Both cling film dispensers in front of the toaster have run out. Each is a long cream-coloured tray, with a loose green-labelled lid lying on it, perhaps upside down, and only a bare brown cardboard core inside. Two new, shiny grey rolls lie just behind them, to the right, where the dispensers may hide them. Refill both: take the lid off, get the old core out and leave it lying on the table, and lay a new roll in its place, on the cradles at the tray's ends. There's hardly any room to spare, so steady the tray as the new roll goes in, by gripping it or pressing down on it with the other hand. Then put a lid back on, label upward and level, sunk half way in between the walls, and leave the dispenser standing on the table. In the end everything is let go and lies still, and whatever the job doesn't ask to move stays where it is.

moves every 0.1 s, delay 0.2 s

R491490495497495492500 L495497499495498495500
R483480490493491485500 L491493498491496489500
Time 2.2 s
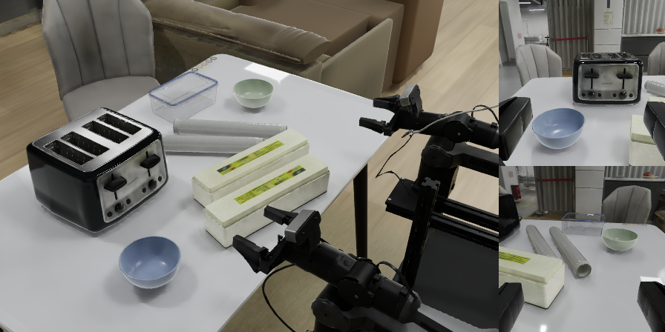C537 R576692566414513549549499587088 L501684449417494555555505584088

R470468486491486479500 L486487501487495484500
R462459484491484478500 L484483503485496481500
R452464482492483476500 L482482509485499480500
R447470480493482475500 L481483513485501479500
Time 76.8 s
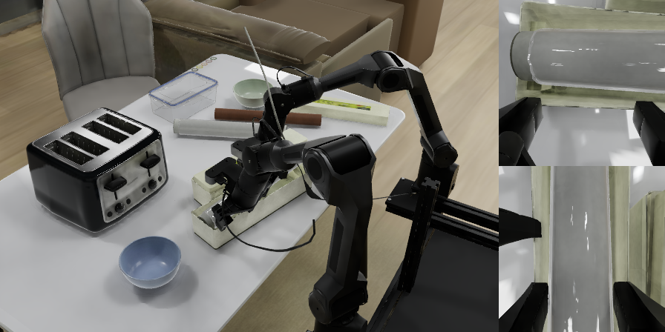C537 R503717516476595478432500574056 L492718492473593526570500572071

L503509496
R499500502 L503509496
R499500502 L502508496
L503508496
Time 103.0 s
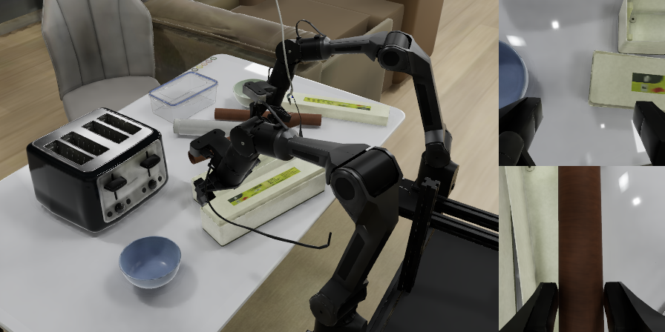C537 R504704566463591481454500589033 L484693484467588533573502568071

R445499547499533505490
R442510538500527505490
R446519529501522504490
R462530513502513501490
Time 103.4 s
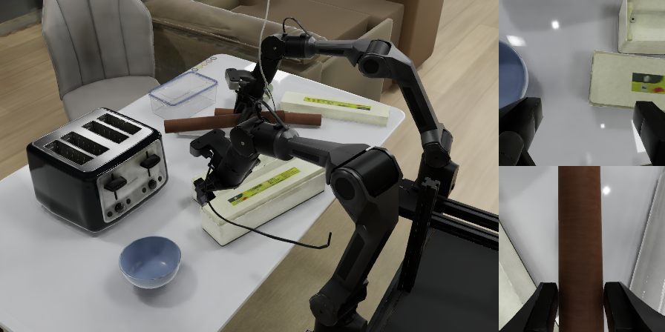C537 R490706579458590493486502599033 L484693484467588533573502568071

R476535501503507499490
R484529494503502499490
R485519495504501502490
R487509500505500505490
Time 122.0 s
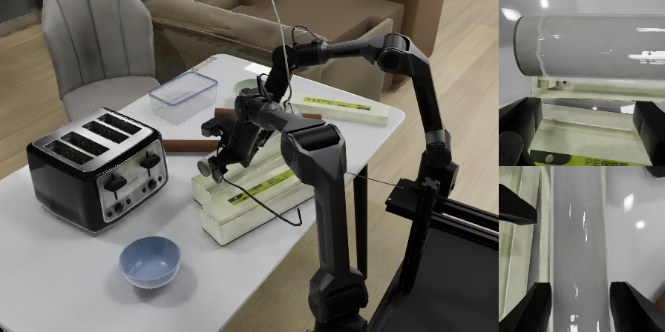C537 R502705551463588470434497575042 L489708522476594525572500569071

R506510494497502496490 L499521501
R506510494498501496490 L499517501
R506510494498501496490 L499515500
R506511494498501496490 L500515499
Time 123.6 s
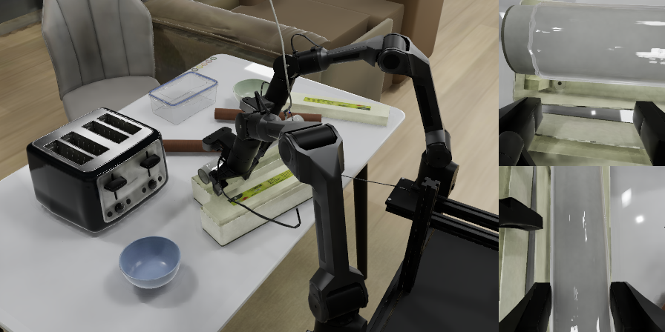C537 R503710551462589473437497578042 L489717523476593527573499569071

R505513495497499496490 L501509498
R505513495497500495490 L501509497
R505513495497500495490 L501509497
R505513495497500495490 L501509498
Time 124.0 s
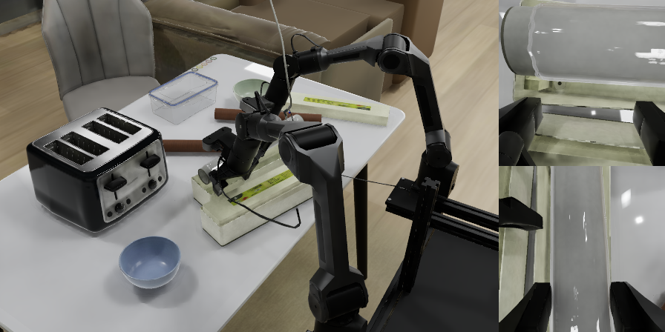C537 R503710551462589473437497577042 L489717523476593527573499569071

R505513495497500495490 L501509498
R505513495497500495490 L501509497
R505513495497500495490 L501509498
R505513495497500495490 L501509498
R505514494498502495490 L501508498
R505513492499504495490 L501509498
R505511493499504495490 L501509497
R503511496500502496490 L501509497
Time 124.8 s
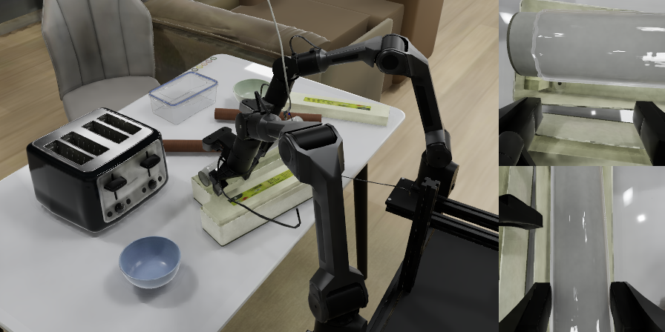C537 R503712549464589472438499578042 L489717523476593527573499569071

R502510499501501497490 L501509498
R501511500 L501509498
R501509499 L501509497
R501507500 L501509498
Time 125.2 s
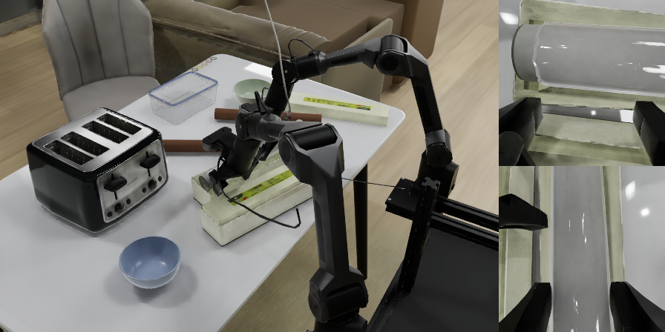C537 R504714548466590473439501579042 L489717523476593527573499569071

R501506500 L501509498
R502506500 L501509497
R502506500 L501508498
R502506500 L501509498
R502506500 L501509497
R502506500 L501509498
R502506500 L501509498
R502506500 L501508497
R502505500 L501509497
R502504500 L501509498
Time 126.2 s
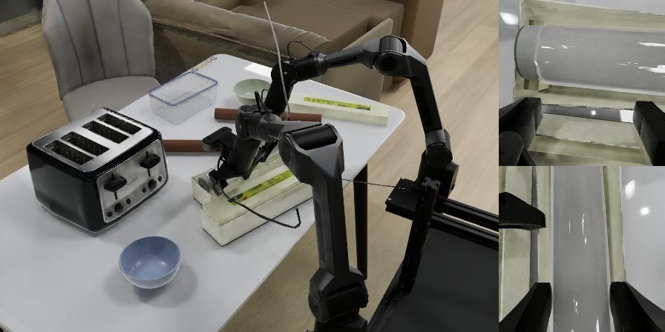C537 R503714548466590474439501580042 L489717523476593527573499569071

R502504500 L501509498
R501503500 L501508498
R501502499 L501508497
L501509497
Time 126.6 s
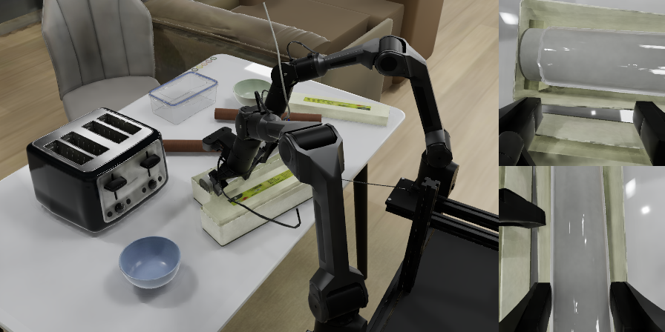C537 R504715548467591474439501580042 L489717523476593527573499569071

L501509498
L501509498
L501508497
R498500500 L501509497
R497500499 L501509498
R495500499 L501509498
R494499499 L501509498
R494498499500500501490 L501509497
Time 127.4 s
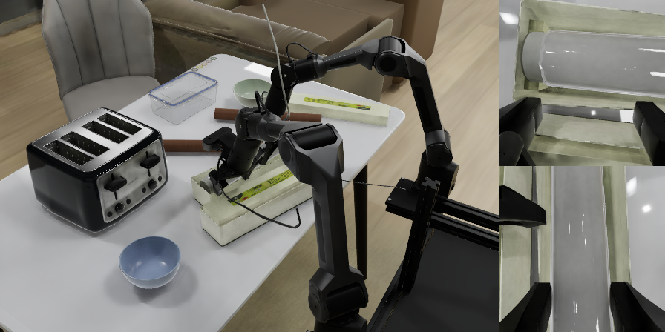C537 R504716548468591474440501580042 L489717523476593527573499569071

R495498498 L501509497
R495497498499500502490 L501508498
R495497499 L501508498
R496497499 L501508498
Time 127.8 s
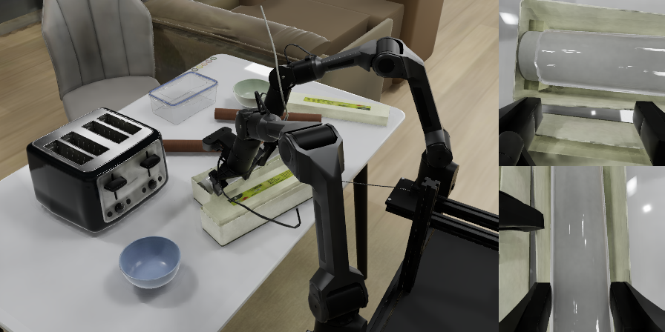C537 R503717547468591474440502580042 L489717523475593527573499569071

R496497499 L501508498
R497497499 L501508498
R497497499 L501508498
R497497499 L501507498
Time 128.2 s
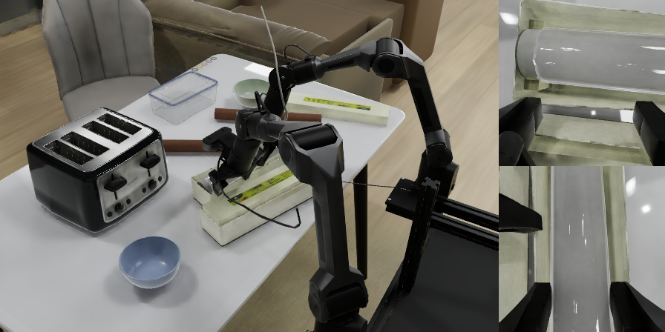C537 R502717548467591474440501580042 L489717523475593527573499569071

R497496499 L501507498
R497496499 L501507498
R497497499 L501507498
R497497499 L501507498
R497496499 L501507498
R497497499 L501507498
R497497499 L501507498
R497496499 L501507498
R497496499 L501507498
R497495499 L501506498
R496494499 L501506498
R496494499 L501506498
R496493499 L501506498
R497494499 L501506498
R498495498 L501506498
R498496498 L501506498
R498496498 L501506498
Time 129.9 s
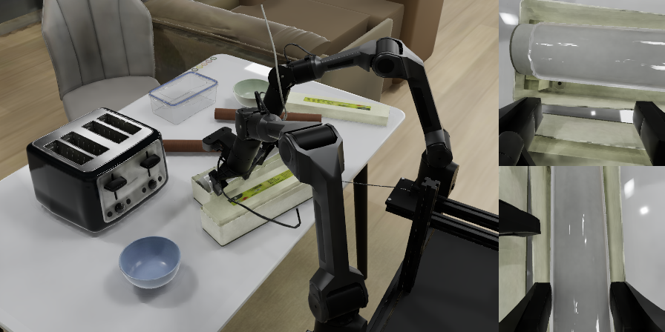C537 R502716548466590474440500580042 L489717523475593527573499569071

R499496498 L501506498
R499496499 L501506498
R499496499 L501506498
R499496498 L501506498
R499496499 L501506498
R499496499 L501506498
R499496499 L501506498
R499496499 L501506498
R499496498 L501506498
R500497499 L501506498
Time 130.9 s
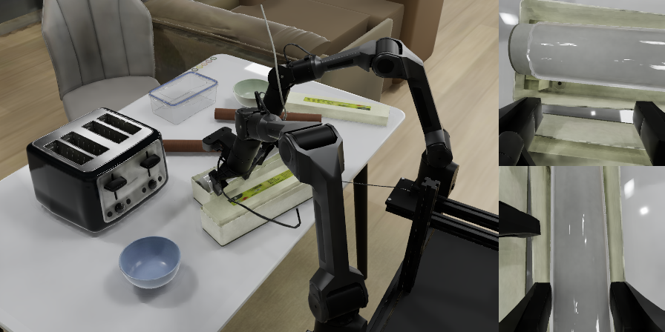C537 R501716548466590474440500580042 L489717523475593527573499569071

R500498499 L501506498
R500498499 L501506498
R500498499 L501506498
R500498499 L501506498
R500498499 L501506498
L501506498
R500499500500500500516 L501508498
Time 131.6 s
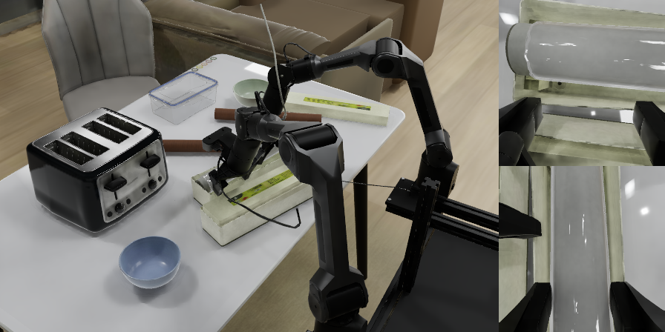C537 R501715548466590474440501580042 L489717523475593527573499569071

R499499500500500500516 L501509497
R499499500500500500511 L501509498
R501501500 L501508497
R503503500 L501508497
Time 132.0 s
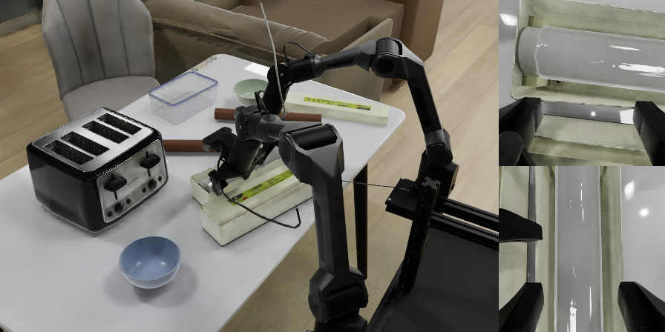C537 R500714547465590474440500580057 L489717523475593527573499569071

R503504500 L501508497
R503504500 L502508497
R503504500 L502508497
R503504500 L501508497
R503504500 L501508497
R503504500 L502508497
R503504500 L502508497
R503503500 L501508497
R503503500 L501508497
R503504500 L501508497
R515498508 L501500497
R526492515500500498500 L501492497
R527481532499504499500 L501490497
R522473547499508500500 L501487497
